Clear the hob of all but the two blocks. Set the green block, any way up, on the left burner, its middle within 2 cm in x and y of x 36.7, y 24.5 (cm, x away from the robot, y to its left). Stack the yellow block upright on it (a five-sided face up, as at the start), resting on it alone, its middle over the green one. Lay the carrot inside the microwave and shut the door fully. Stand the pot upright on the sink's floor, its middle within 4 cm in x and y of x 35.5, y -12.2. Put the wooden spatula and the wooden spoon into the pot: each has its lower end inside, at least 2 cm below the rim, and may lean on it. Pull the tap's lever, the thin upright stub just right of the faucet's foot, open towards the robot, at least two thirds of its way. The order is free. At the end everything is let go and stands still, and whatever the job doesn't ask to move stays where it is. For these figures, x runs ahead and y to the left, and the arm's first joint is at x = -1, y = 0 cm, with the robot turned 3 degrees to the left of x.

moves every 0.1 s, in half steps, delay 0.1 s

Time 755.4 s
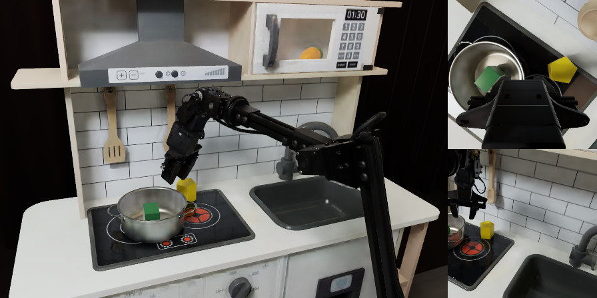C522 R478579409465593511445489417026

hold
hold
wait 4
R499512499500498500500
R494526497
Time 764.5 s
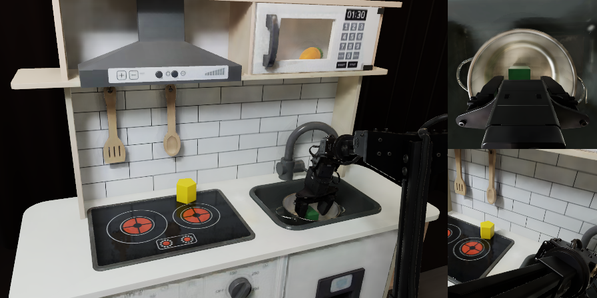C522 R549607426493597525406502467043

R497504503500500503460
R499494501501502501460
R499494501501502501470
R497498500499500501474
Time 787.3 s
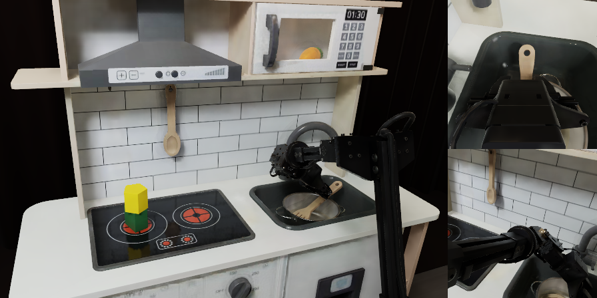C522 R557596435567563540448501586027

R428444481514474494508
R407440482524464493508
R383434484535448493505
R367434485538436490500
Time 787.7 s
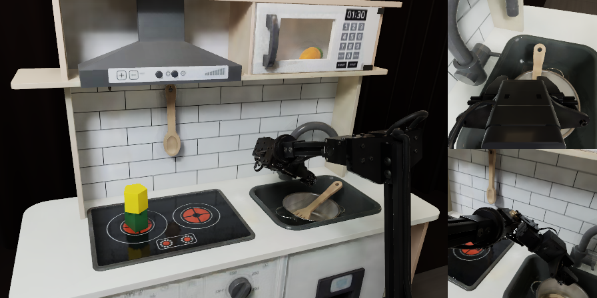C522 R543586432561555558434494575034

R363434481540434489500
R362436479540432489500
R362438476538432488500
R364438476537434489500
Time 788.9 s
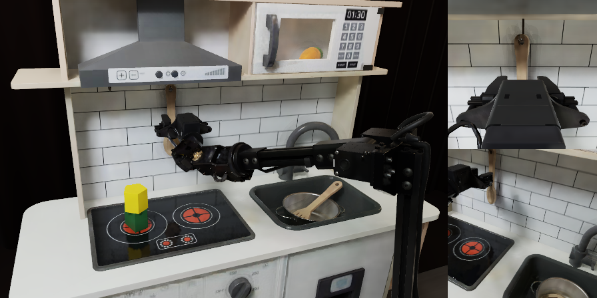C522 R478553423465488593406500465035

R506502500
hold
hold
hold
R499504499
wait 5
R496504510
R496506521
R491506534499500499500
R485506545
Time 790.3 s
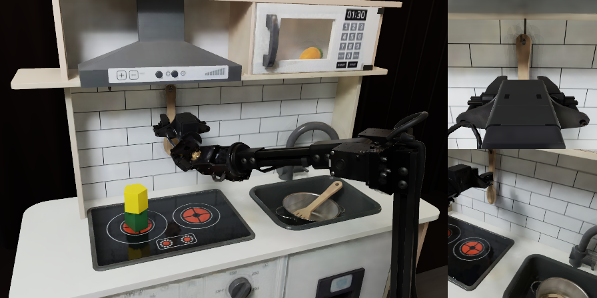C522 R477553425465488593406500465035

R488506548
R491508545497502497500
R495510532
R497506520
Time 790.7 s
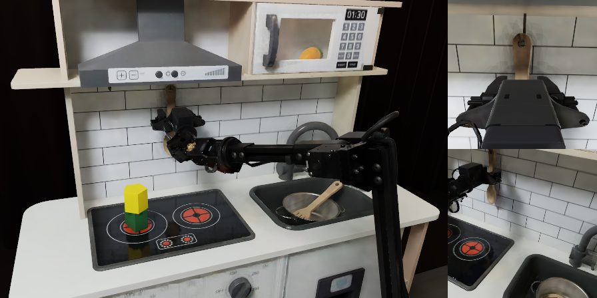C522 R475553433465489593406502465035

R496502504497500503464
R496494496500498503464
R496494493500498503479
R499498496500500503483
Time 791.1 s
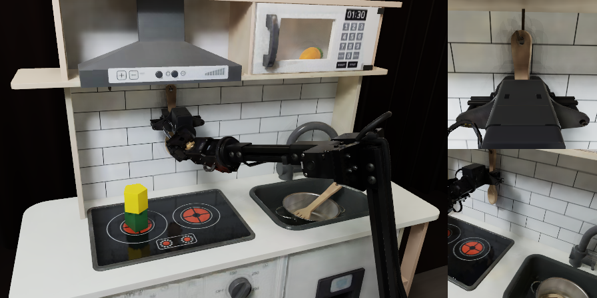C522 R474554434465489593406501465017

R500498500500500503483
R497498500500498503483
hold
hold
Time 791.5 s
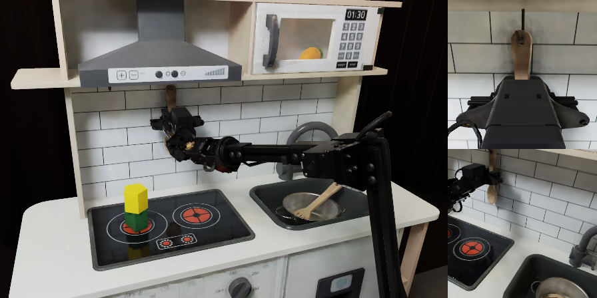C522 R474554434465489593406501465017

hold
hold
hold
hold
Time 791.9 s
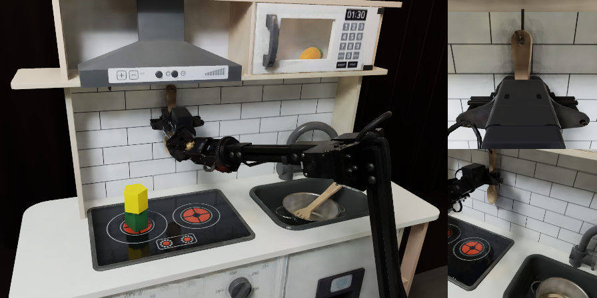C522 R474554434465489593406500465017

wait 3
R501500493494500497490
R499500484489498494490
R502494479479498493490
R502488473472498491490
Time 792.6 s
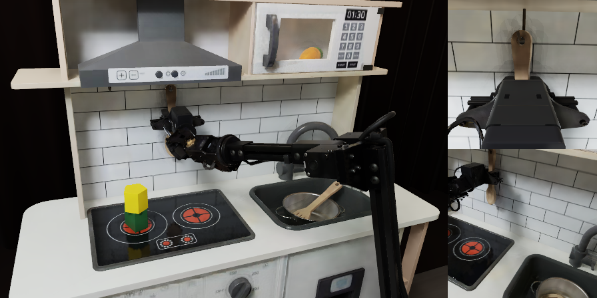C522 R475554433465495594406502465017

R503486472470498496490
R504486473472498497490
R504484473472498494490
R506480472473500496490
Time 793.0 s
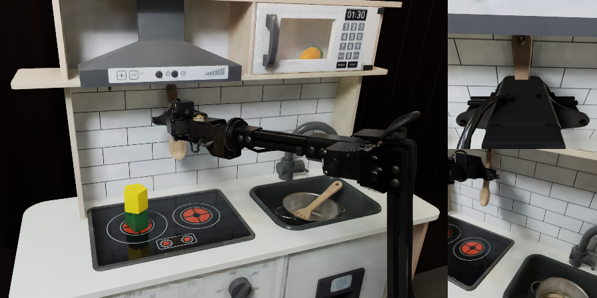C522 R476553429465517592407503464017

R512486466476502496490
R514492461480500494490
R534502458484506496490
R551510455489514497490
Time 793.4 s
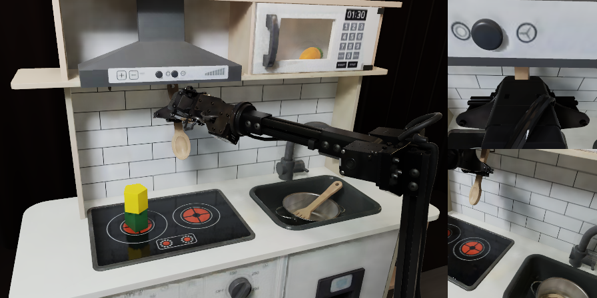C522 R479552423467533589406502465017

R582520464489532500490
R611526475487548498490
R613558487484560498490
R603584494483568500490
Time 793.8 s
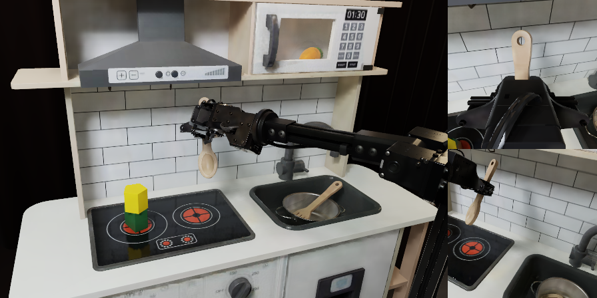C522 R495559416491543590400499490017

R596598498483572500490
R592600499484572501490
R602578506484564501490
R616554515483560503490
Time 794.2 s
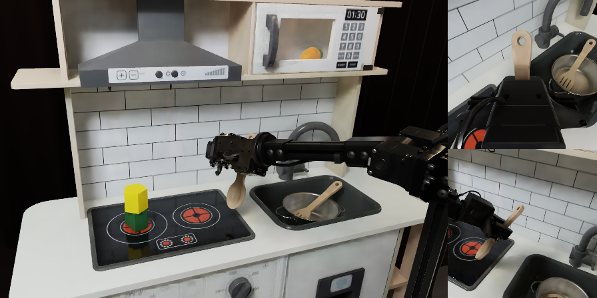C522 R515576416531552580408496539017

R634524525486558506490
R641502529487554507490
R644498529487554507490
R638504527489552506490
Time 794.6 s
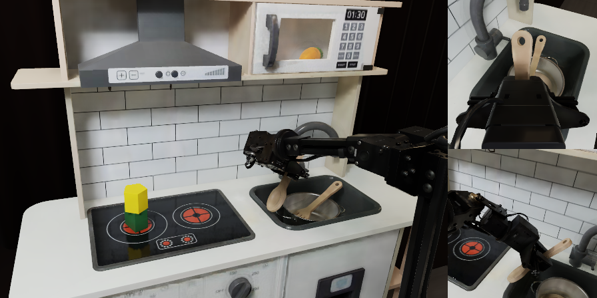C522 R540579421555559559428498570017

R613528526491540506490
R589548525494528506490
R552572513494514503490
R524584504496506501490
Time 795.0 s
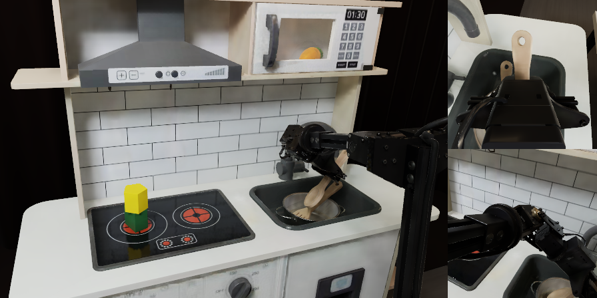C522 R561584427566562541448499585017

R511576497
R503564497494496500490
R501540499
R501522499
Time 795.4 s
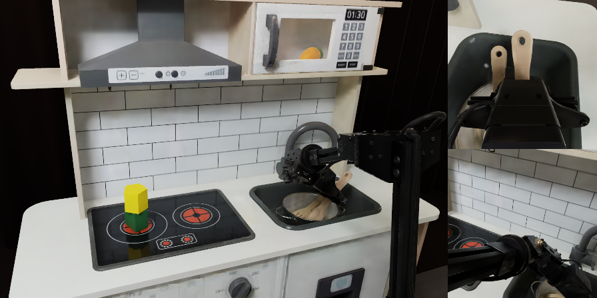C522 R562597427566564540448500586017

R501504501
R501494501501502501490
R501494501501502501514
R501498499500502500511
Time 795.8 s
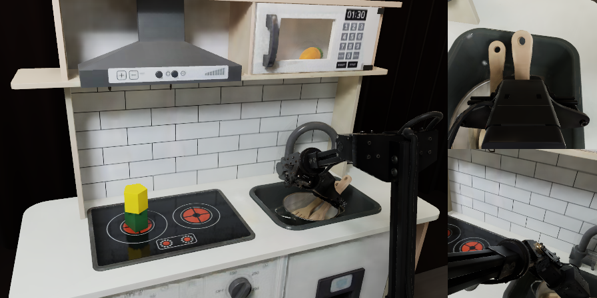C522 R562598427566564540448501585017

R501500499500500500509
hold
hold
hold
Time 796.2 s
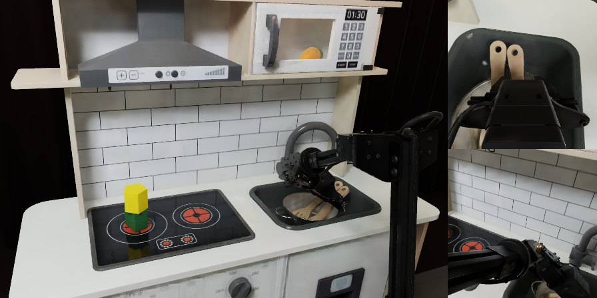C522 R562598427566564540448501585027

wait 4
R500486500
R499470501501502501500
R511458494
R523444489
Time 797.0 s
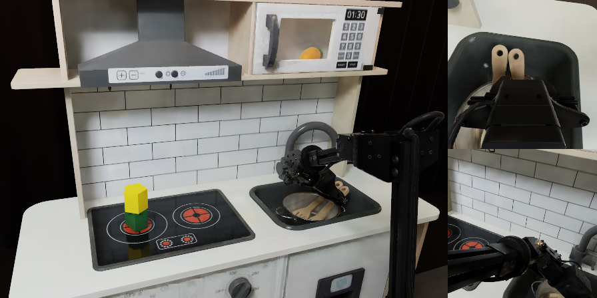C522 R563596427567563540448501585027

R550438479500502503522
R570434474499500504522
R585438472503502506513
R586444477507502507500
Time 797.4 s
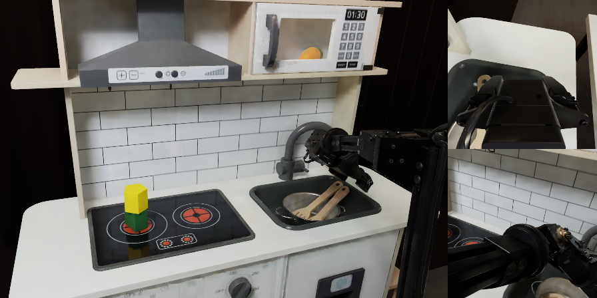C522 R573584424567563539447503585048

R567458482506502506500
R543468489506504503500
R514488497501502501500
R499504501
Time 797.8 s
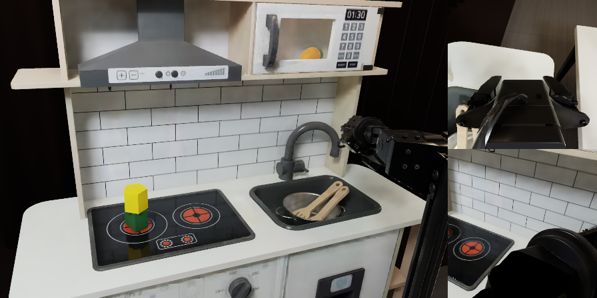C522 R585577420567563539449501586049

R493508501
R493504501
R494502503
R496500501
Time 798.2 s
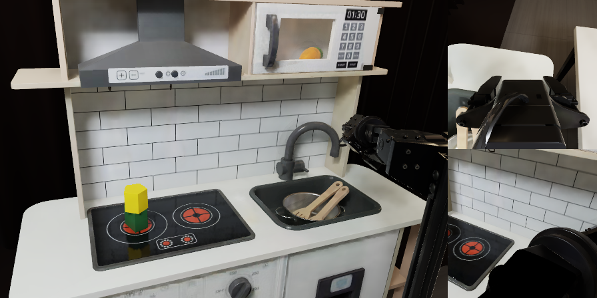C522 R586576420567563539449501586049

R496502501
R494502503
R494502503
R496502501
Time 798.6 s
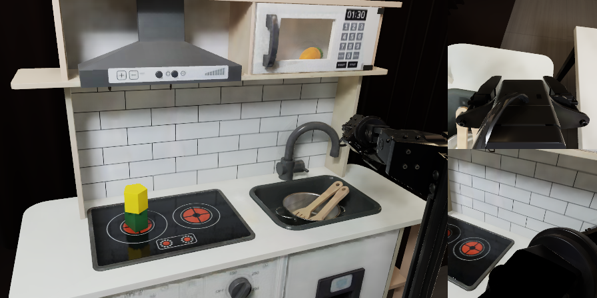C522 R586576420567563539449501586049

R494502500
R496502501
R494502503
R494502503
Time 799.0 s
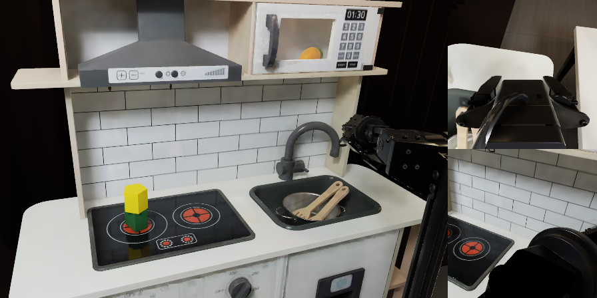C522 R586576420567563539449501586049

R496502501
R494504500
R496502501
R494502503
R494502503
R494502503
R496502501
R494502500
R496502501
R494502503
R494502503
R494502503
R496502501
R494502500
R496502501
R494502503
R494504503
R494504500
R494502500
R494500503
R494502503
R494502503
R496502501
done
